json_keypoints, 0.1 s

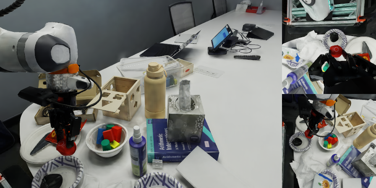R 245 120 122, -33 -17 -93, -5 99 -16, 52. Camera 69 -349 558, 65 55 -53, 63 -78 -4
{"arm": {"points": [283.8, 139.8, 233.8, 246.5, 84.4, 127.9, 243.0, 155.0, 116.4]}}

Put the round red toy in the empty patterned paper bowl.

{"arm": {"points": [276.3, 141.8, 202.1, 238.5, 105.5, 93.0, 236.7, 136.8, 87.8]}}
